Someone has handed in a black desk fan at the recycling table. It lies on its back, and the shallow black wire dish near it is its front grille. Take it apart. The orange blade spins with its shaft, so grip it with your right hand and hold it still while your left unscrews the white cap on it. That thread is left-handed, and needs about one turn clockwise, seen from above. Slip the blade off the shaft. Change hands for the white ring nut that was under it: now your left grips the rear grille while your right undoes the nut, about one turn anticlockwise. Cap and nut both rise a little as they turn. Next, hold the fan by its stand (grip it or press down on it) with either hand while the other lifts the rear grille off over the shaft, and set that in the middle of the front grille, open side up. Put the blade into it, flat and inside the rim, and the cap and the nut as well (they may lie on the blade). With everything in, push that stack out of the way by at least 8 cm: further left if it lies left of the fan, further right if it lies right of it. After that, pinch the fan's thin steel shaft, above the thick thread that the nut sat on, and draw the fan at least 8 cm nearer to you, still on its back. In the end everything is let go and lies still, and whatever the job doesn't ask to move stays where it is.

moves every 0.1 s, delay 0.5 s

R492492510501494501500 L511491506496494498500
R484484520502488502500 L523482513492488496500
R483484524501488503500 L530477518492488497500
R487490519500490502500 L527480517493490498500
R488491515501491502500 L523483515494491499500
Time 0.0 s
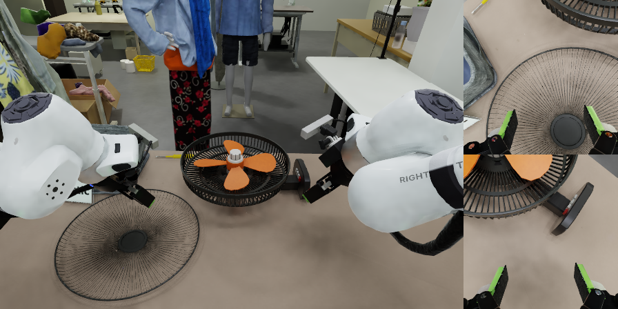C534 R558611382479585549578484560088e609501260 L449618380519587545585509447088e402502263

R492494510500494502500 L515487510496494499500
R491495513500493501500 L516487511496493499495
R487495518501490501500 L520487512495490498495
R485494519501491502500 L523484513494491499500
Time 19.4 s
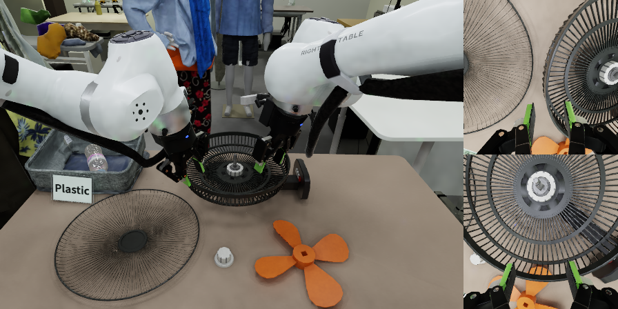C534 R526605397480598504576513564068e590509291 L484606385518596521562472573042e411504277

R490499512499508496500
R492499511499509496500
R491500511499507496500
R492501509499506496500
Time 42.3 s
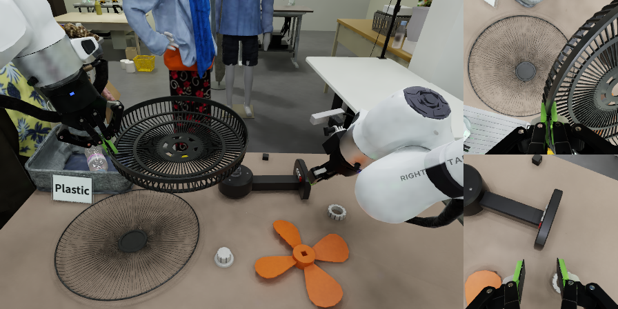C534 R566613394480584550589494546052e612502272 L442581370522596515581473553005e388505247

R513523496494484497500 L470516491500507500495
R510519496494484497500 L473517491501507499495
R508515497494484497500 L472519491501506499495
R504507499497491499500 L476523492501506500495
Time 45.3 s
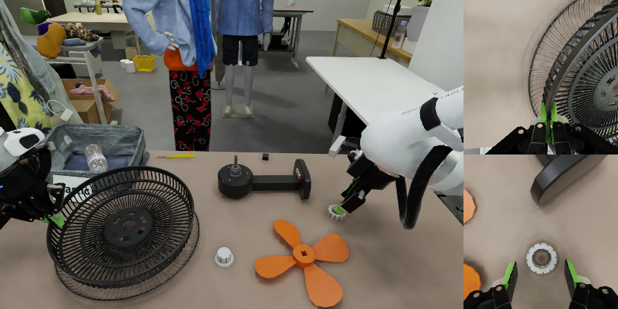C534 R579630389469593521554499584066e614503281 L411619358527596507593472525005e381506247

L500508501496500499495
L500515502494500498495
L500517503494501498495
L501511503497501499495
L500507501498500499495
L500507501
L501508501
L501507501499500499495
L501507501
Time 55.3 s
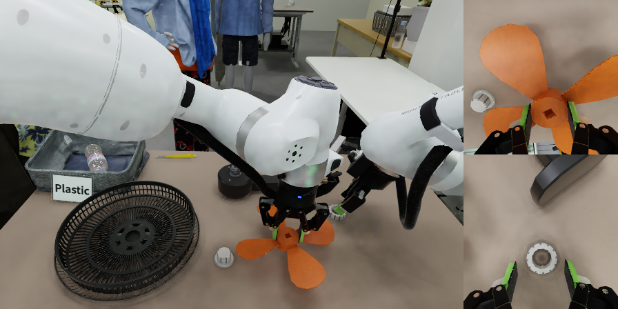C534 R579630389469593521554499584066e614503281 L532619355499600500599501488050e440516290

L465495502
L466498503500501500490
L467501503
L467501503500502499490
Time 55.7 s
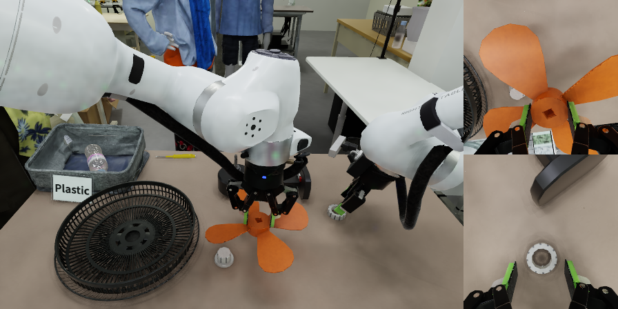C534 R579630389469593521554499584066e614503281 L518612356499600500599500487050e429509285

L466501502
L465502503
L467503502
L467503503
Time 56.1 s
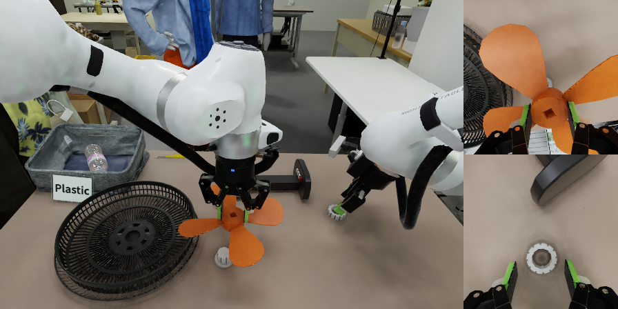C534 R579630389469593521554499584066e614503281 L504611357499600499599501486050e421506281

L466502503501501500490
L466502503
L467502502
L467503503500501499490
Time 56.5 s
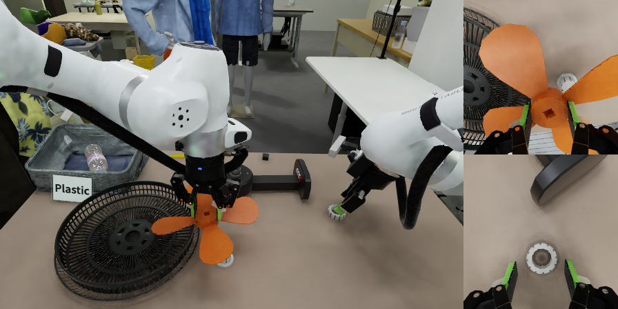C534 R579630389469593521554499584066e614503281 L490612359500600499599500485050e414504277

L466503503
L466503503501501500490
L467502502
L471502502500501500490
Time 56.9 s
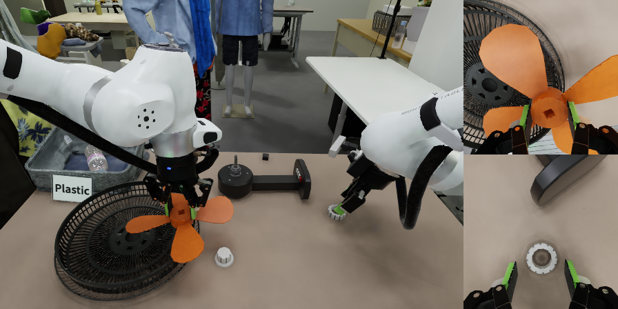C534 R579630389469593521554499584066e614503281 L476613360499600500599501484050e408503273

L481501501
L485501501
L486501500
L483501501501501499490
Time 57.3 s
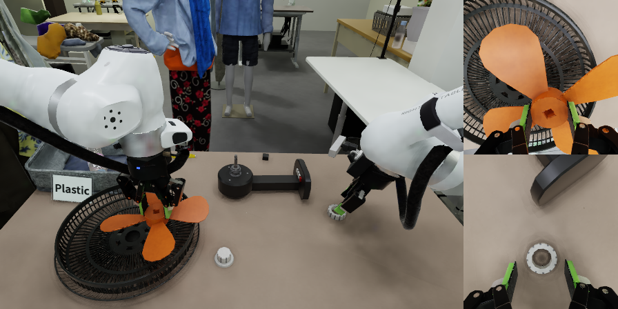C534 R579630389469593521554499584066e614503281 L462614362499600500599501483050e403502270

L487501500
L493500499
L494500500
L493500501
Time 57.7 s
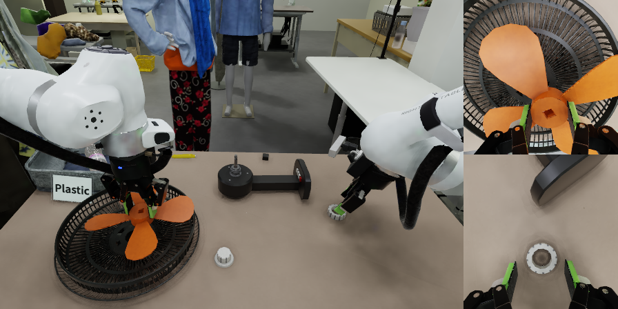C534 R579630389469593521554499584066e614503281 L454615363499600499598501483050e400502268

L491501500
L492501500
L493500500
L495500500
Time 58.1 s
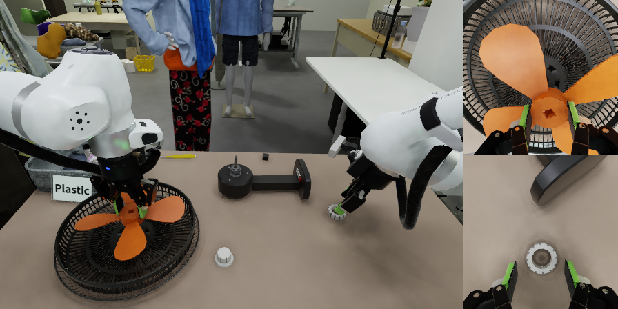C534 R579630389469593521554499584066e614503281 L450615363500600500598500482050e398502267

L498500499
hold
hold
hold
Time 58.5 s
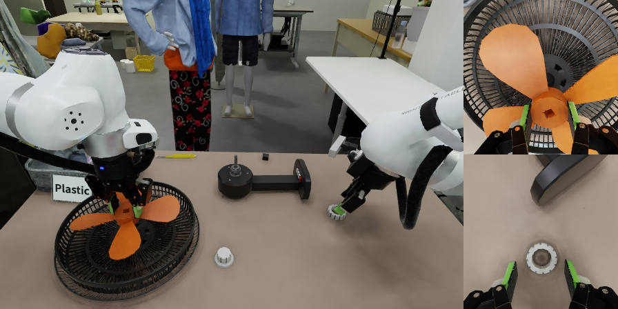C534 R579630389469593521554499584066e614503281 L447615364500600500598500482050e397502266

L500509499
L501518500
L501524501
L502520502
L502514501
L501507501
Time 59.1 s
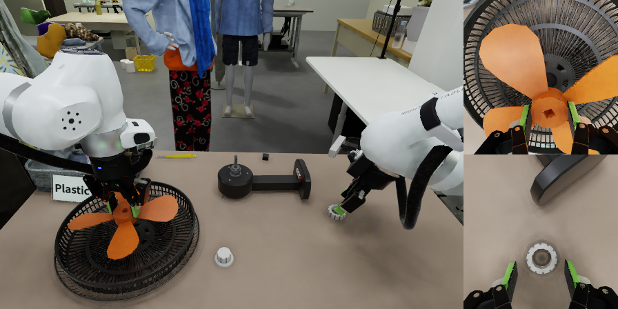C534 R579630389469593521554499584066e614503281 L447616363500600500598500482050e398502267

L501507501
L501507501
L501509500
L501509500
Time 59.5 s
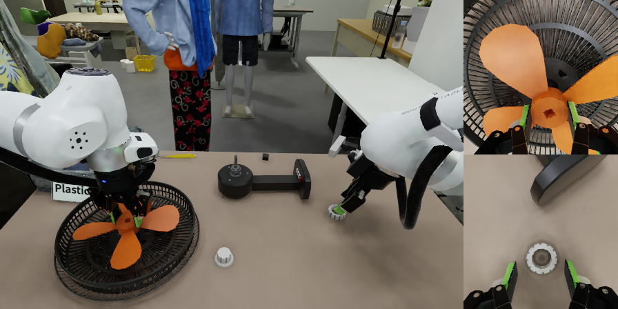C534 R579630389469593521554499584066e614503281 L447624364500600500598500482050e400502270

L502508500
L502508501
L501506501
L500503501499501500516
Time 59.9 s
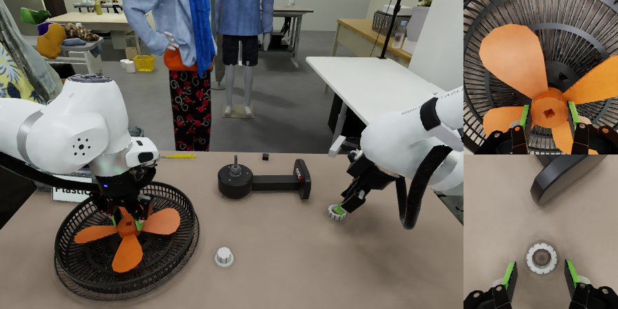C534 R579630389469593521554499584066e614503281 L447626364500600500598500482050e401502271

L500500500499501500516
L501500500500500500516
L501500500500500500510
hold
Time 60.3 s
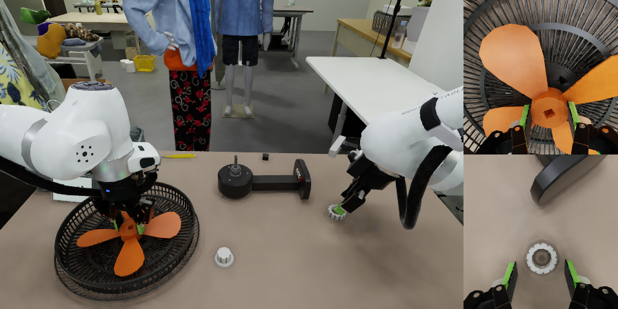C534 R579630389469593521554499584066e614503281 L447630364500600500598500482050e402502273

hold
hold
L506486499500493500500
L512473498500486500500
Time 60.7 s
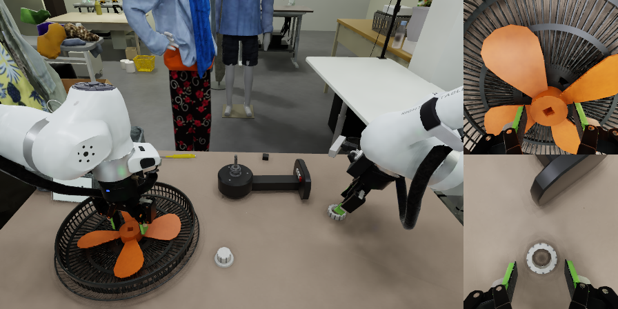C534 R579630389469593521554499584066e614503281 L447630364500600500598500481066e403502273

L527462493500484500500
L536464490500484500500
L538475490500485500500
L532482492499485500500
L516493496499491500500
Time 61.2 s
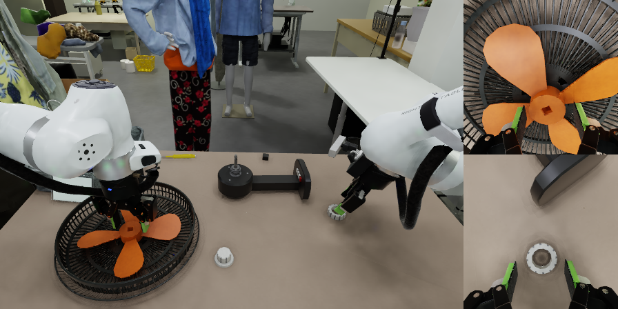C534 R579630389469593521554499584066e614503281 L450625364500600500600500491066e402502272

L518496497500491501495
L525498495500486500495
L535499493500484500493
L533504493500484500500
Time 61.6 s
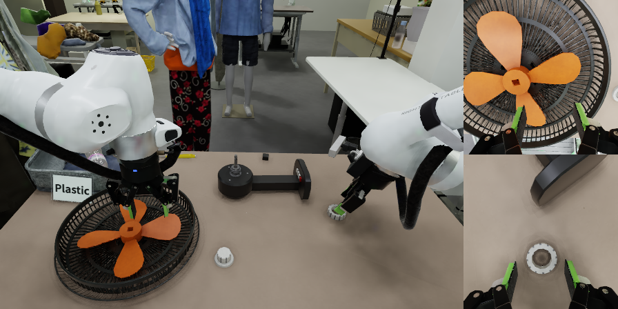C534 R579630389469593521554499584066e614503281 L464613360500600500599500515066e402502268

L529509495500484500500
L530511494500484500500
L530513494500485500495
L530513495501485500495
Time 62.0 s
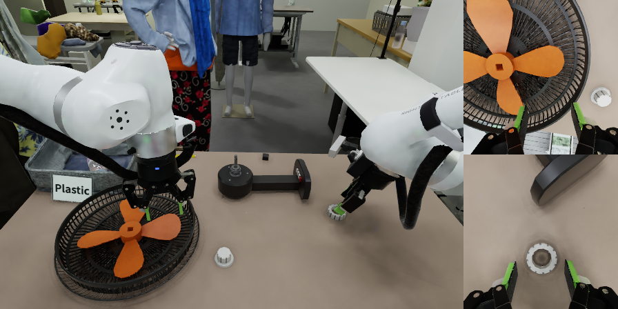C534 R579630389469593521554499584066e614503281 L475611357500600500594500533060e405502270

L528514494500484500495
L524514495500486500500
L517510498500491500500
L513509499501492500500
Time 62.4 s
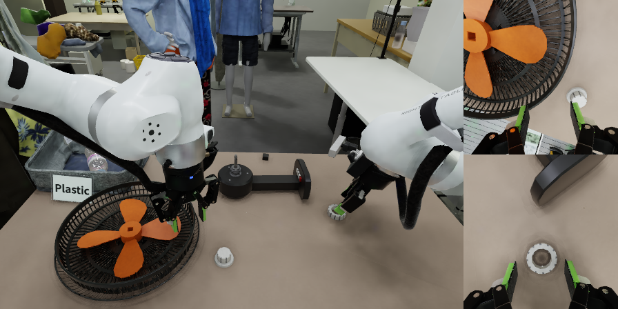C534 R579630389469593521554499584066e614503281 L485615355500600499585500552058e411503274

L510508499500492500500
L510510498500493500500
L509509499500494500500
L506504499501496500500
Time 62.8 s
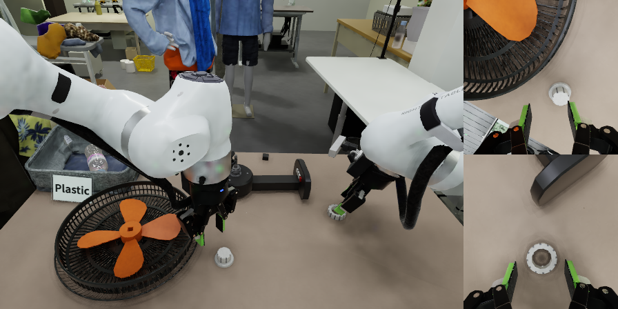C534 R579630389469593521554499584066e614503281 L497622353500600499572500569052e417505278

L504504499501495500500
L502506501500494500500
L501508501500494500500
L502508501500493500500
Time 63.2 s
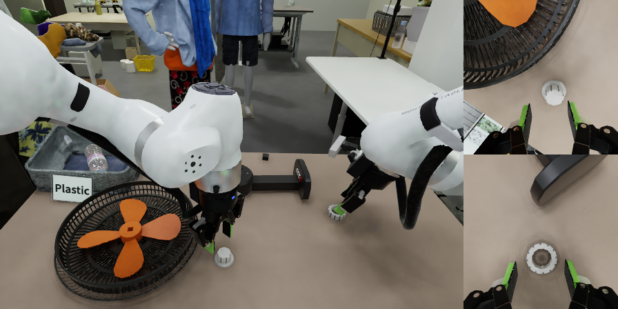C534 R579630389469593521554499584066e614503281 L500625352500600499565501576052e420506280

L502506500500494500500
L502504499500497500500
hold
hold
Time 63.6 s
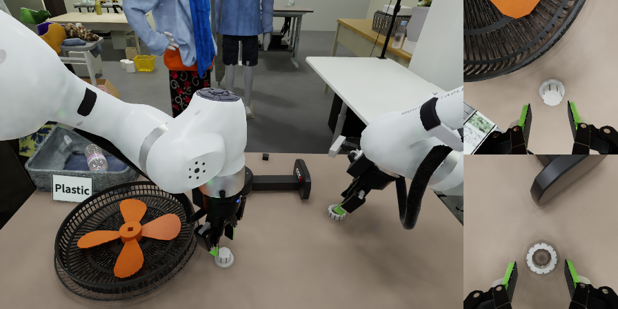C534 R579630389469593521554499584066e614503281 L502627352500600500559501581052e422506281

hold
hold
R499506501 L501505502
R499511501 L501510503
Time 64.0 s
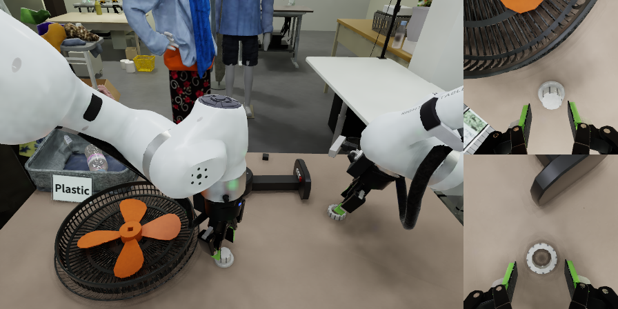C534 R579630389469593521554499584066e613503282 L502629352499600499553501585052e423507283

R499513502 L501512503
R499509503 L501510502
R500507503 L500507501
R501507502 L500507501
R500507501 L500508501
R499507501 L500508501
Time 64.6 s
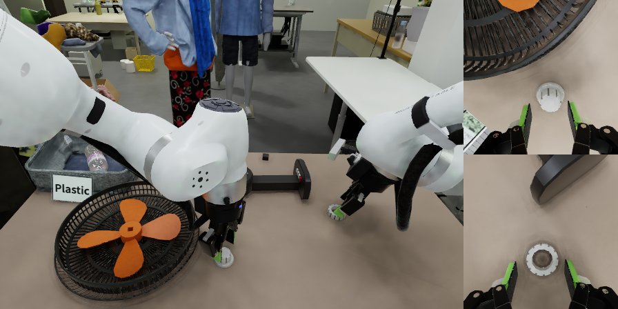C534 R579633389468593520554500584066e609504283 L503632352500600499553501585052e424507283

R500505501 L499506501
R501503501500500500460 L499503501501500500460
R500501501500500500460 L500500501501500500460
R500500501500500500460 L500500500500500500460
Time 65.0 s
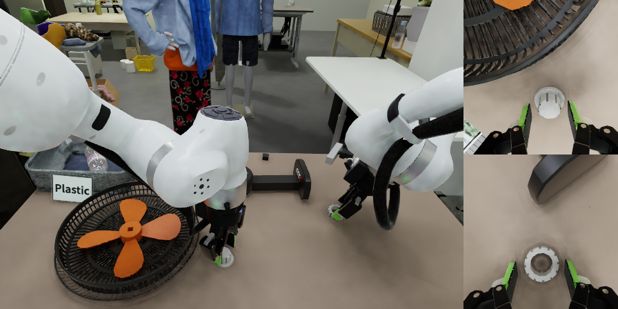C534 R579636389468593520554500584066e597505284 L503635352500600499553501585052e425508285

R500501501500500500460 L500500499500500500460
R501501501500500499460 L499500500500500500468
R501501501500500499460 L499500500500500500468
R501501500500500500460 L499500500500500500468
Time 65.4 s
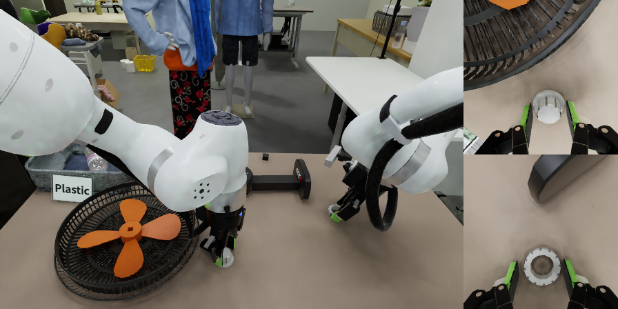C534 R579638389468593520554500584052e594506285 L503637353500600500553500585039e426509286

hold
hold
hold
hold
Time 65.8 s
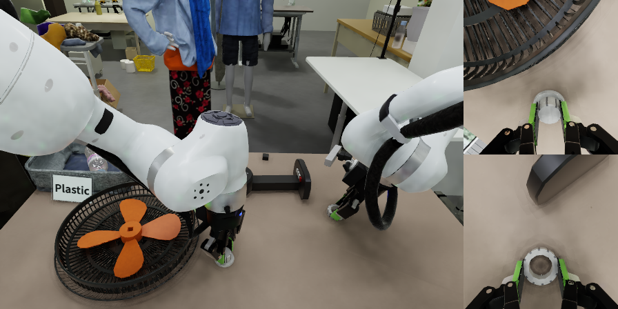C534 R579638390468593520553500584047e593506285 L503637353500600500553500585031e426509286

R491488496 L500483500
R487480493499500499490 L499467500
R483478494 L498472500
R479475491 L490470502
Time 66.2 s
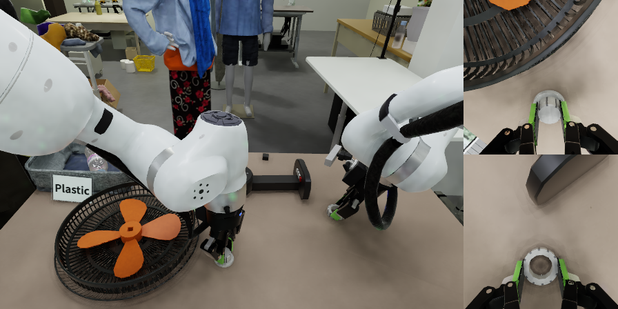C534 R579638390468593520554500584047e598505284 L503637353500600500553500585031e425508285

R463468488 L484463506
R458470486 L479461507
R472478489 L479477505
R477480492 L482498506
R481483494 L489498505
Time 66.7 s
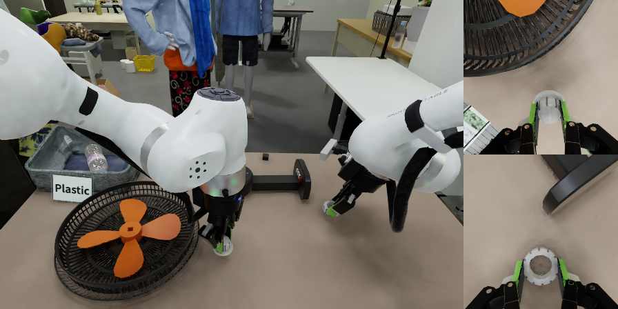C534 R573630387468593519553501585047e613503281 L501626353499600500553500585031e420506280

R481484494 L487494504
R479481492 L484497503
R470475490 L479498507
R482483494 L487497505
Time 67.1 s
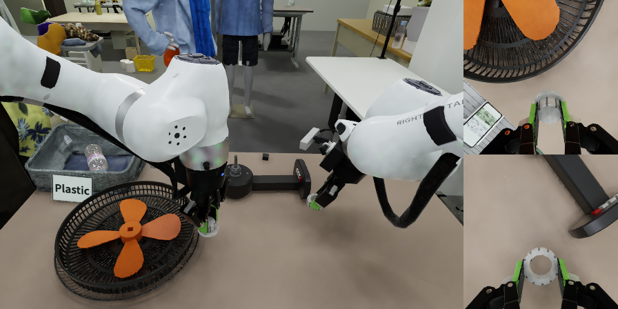C534 R557620382469593519553500585047e619503277 L492615356499600500553500585031e414504276

R484485495 L488499504
R478481493 L484501505
R470475490 L478500507
R482483494 L486499504
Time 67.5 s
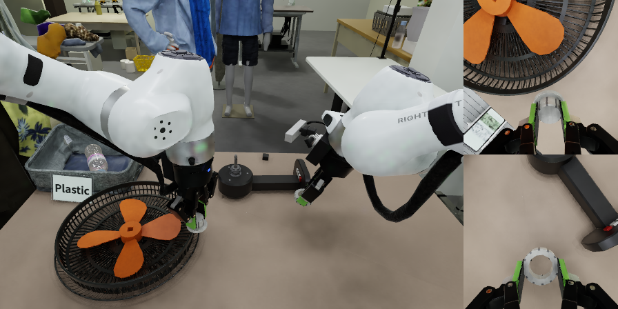C534 R547613378469593519553500585047e620503274 L485613358500600500553500585031e411503275

R483486494 L483500505
R477485492 L474502510
R480486493 L478501509
R481491494 L480500506
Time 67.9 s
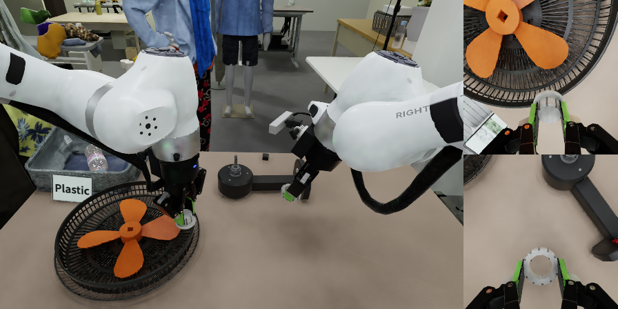C534 R540607376469593519553500585047e620502273 L480614360500600500553500585031e409503274

R477494494 L478502507
R465495490 L465502512
R465499491 L466501512
R469504492 L470501510
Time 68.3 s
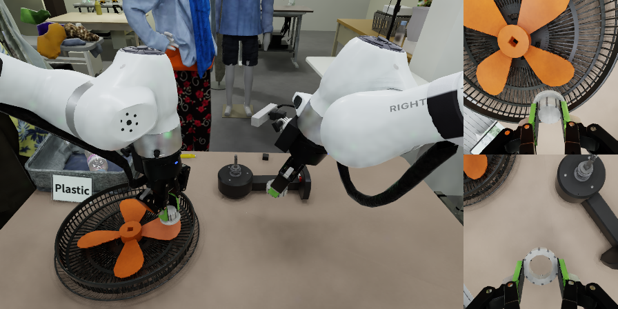C534 R530602372469593519553500585047e619502272 L470614363500600500553500585031e407502272

R468506491 L469502511
R468508491 L467503511
R468508492 L468502510
R468508492 L469502511
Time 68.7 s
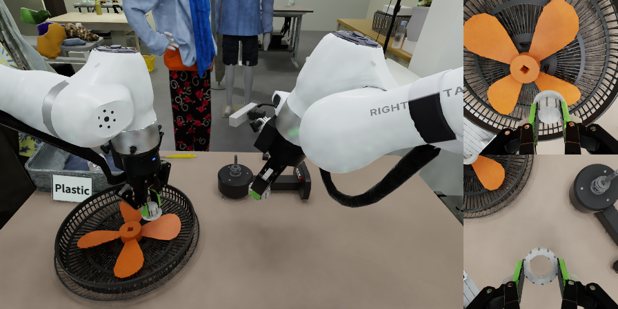C534 R518601368470593519553500585047e613502273 L457615367500600500553500585031e403502271

R469508492 L468501512
R468509492 L469501511
R468508491 L471502510
R468508491 L477502509
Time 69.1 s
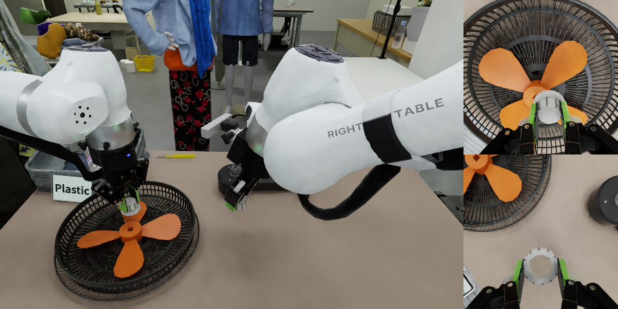C534 R505606363470593519553500585047e604502275 L444616372500600500553500585031e401502270

R468508491 L481502508
R468508492 L491501505
R470506493 L498500503
R481502496 L501500502
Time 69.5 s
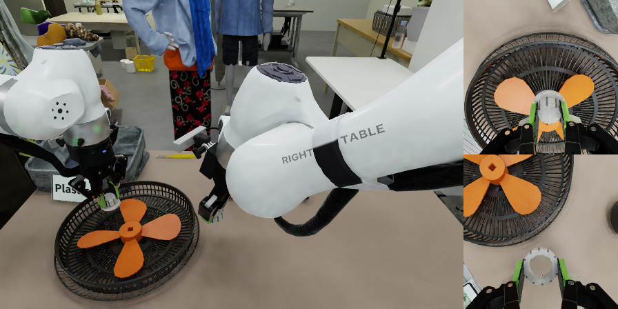C534 R494610359470593519553500585047e595503276 L432616375500600500553500585031e400502270

R485500497 L501500502
R486500497
R483502496
R485502497
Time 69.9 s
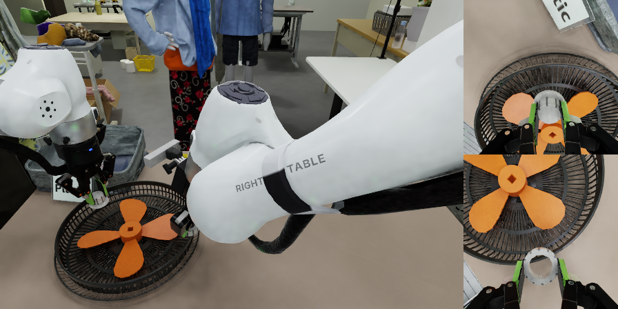C534 R480616354470593519553500585047e584506276 L425617377500600500553500585031e399502271

R491498499
R493497500
R493498499
R491499499
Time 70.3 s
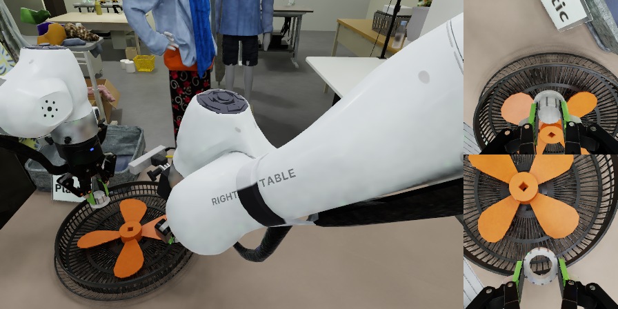C534 R475618352470593519553500585047e579508277 L426617378500600500553500585031e399502271

R490498499
R491498499
R493498499
R496497500
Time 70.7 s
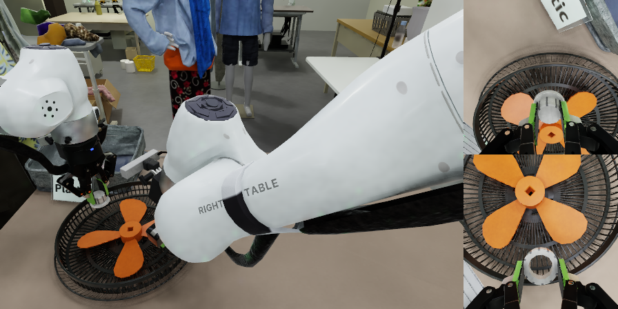C534 R472619351470593519553500585047e577509277 L426617378500600500553500585031e399502271

R497495502
R498495501
R498495501
R499496501
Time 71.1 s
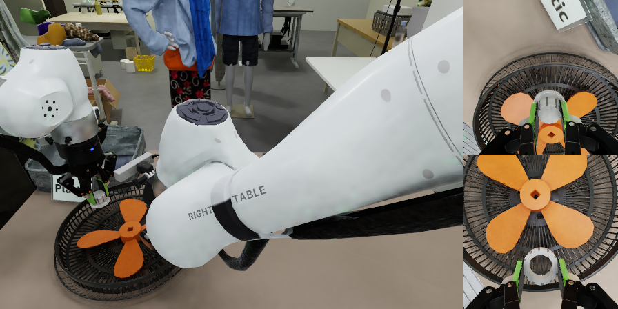C534 R470620350470593519553500585047e575510277 L426617378500600500553500585031e399502271

R499497501
R500498500
hold
hold
hold
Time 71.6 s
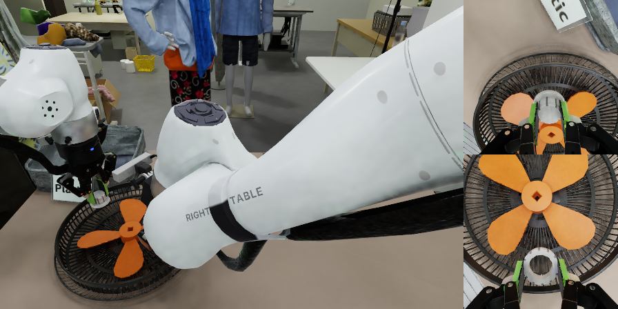C534 R469620351469593519553500585047e574510277 L426617378500600500553500585031e399502271

hold
hold
hold
R500510500 L500511500
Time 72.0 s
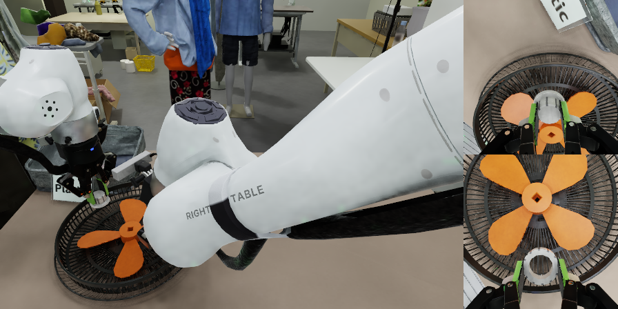C534 R469619351469593520554500584047e574510277 L426617378500600500553500585031e400502272

R500519500 L500519501
R498522501 L500522501
R497517501 L501516501
R498511501 L501511500
R499509501 L501510501
R499509501 L501509501
R499508501 L500507501
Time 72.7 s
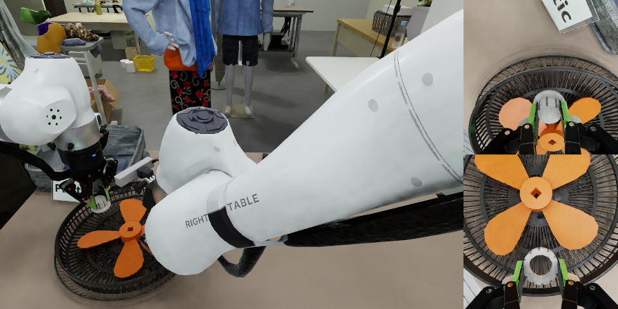C534 R469625351469593520554500584047e573511277 L425623378499600500553501585031e401503274

R499508501 L500507500
R499509501 L501508500
R498508500 L501507500
R498504500501499501515 L501503500500500499515
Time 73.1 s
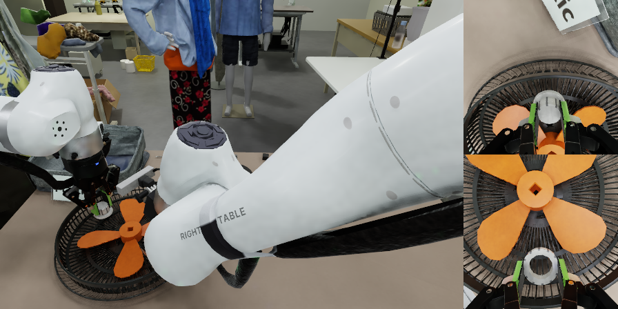C534 R469629351469593520554500584047e570512278 L425627378499600500553501585031e402503277

R499502500500499500515 L501500500500500499515
R500502500500500500515 L501500500500500499515
R500501501500500500508 L501500500500500500508
hold
